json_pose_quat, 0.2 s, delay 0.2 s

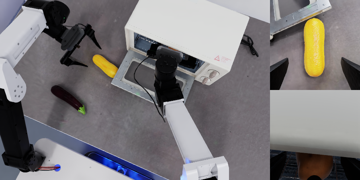R 585 -2 121, 96 7 -28, 8 -100 1, 85. L 437 278 75, 0 -67 -74, -93 27 -24, 84. Camera 231 1 759, 21 10 -97, 40 -92 -1
{"right": {"position": [0.585, -0.002, 0.121], "rotation": [0.019, -0.798, -0.037, -0.601], "gripper": 0.085}, "left": {"position": [0.437, 0.278, 0.075], "rotation": [0.204, 0.526, -0.771, 0.297], "gripper": 0.084}}

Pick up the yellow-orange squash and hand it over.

{"right": {"position": [0.537, -0.007, 0.122], "rotation": [0.019, -0.797, -0.038, -0.602], "gripper": 0.086}, "left": {"position": [0.439, 0.266, 0.051], "rotation": [0.204, 0.527, -0.770, 0.296], "gripper": 0.085}}
